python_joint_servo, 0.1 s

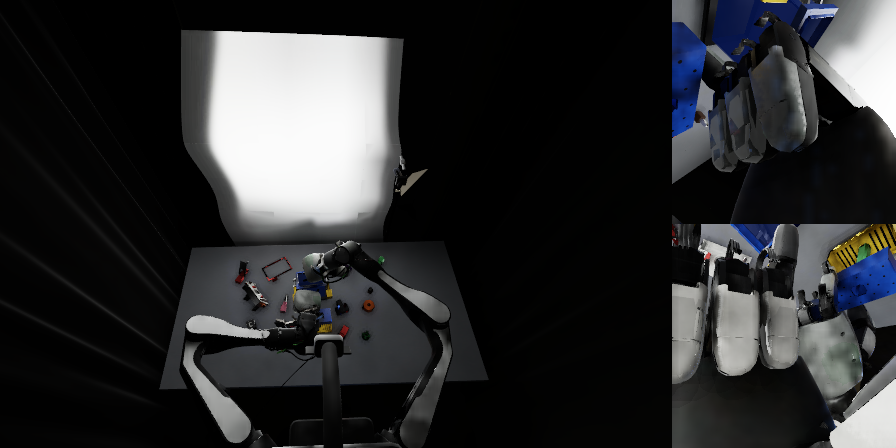R joints 1 -88 87 -155 59 43, 500 -29 215, 4 -41 -91, -12 -91 40, 90, tips 25 135 74, 29 17 84, 25 75 10, 40 75 -2, 55 74 -17. L joints 24 -83 41 -99 -81 150, 378 46 102, 3 -49 -87, 100 8 -1, 50, tips 33 -112 72, 34 -35 75, 16 -73 11, 30 -72 -4, 44 -72 -18. Camera -43 -9 1192, 62 -3 -79, -2 -100 3
right.servo_j([0.022, -1.533, 1.512, -2.712, 1.037, 0.744])
right.gripper.move(0.090)
right.move_thumb(0.025, 0.135, 0.074)
right.move_index(0.029, 0.017, 0.084)
right.move_middle(0.025, 0.075, 0.010)
right.move_ring(0.040, 0.075, -0.002)
right.move_little(0.055, 0.074, -0.017)
left.servo_j([0.410, -1.440, 0.724, -1.729, -1.409, 2.612])
left.gripper.move(0.050)
left.move_thumb(0.033, -0.112, 0.072)
left.move_index(0.034, -0.035, 0.075)
left.move_middle(0.016, -0.073, 0.011)
left.move_ring(0.030, -0.072, -0.004)
left.move_little(0.044, -0.072, -0.018)

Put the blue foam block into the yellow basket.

right.gripper.move(0.095)
right.move_thumb(0.025, 0.134, 0.075)
right.move_index(0.030, 0.018, 0.084)
left.servo_j([0.434, -1.453, 0.740, -1.710, -1.401, 2.596])
left.gripper.move(0.003)
